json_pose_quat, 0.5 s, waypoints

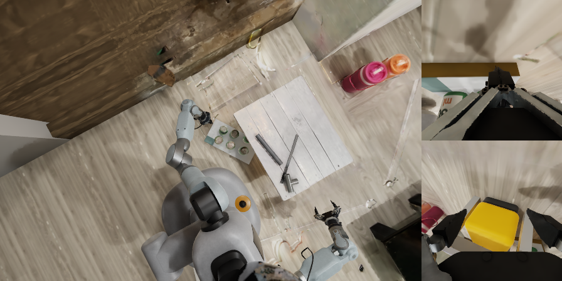R 534 -244 202, 32 43 -84, -93 -3 -37, 92. L 190 527 21, 33 -42 -85, 82 57 3, 0. Camera 93 363 1501, 2 4 -100, 88 -48 0
{"right": {"position": [0.534, -0.244, 0.202], "rotation": [0.281, -0.717, 0.637, 0.025], "gripper": 0.092}, "left": {"position": [0.190, 0.527, 0.021], "rotation": [0.251, 0.447, 0.851, -0.113], "gripper": 0.000}}

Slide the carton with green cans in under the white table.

{"right": {"rotation": [0.281, -0.717, 0.638, 0.017]}, "left": {"position": [0.224, 0.497, 0.021], "rotation": [0.280, 0.473, 0.829, -0.101]}}
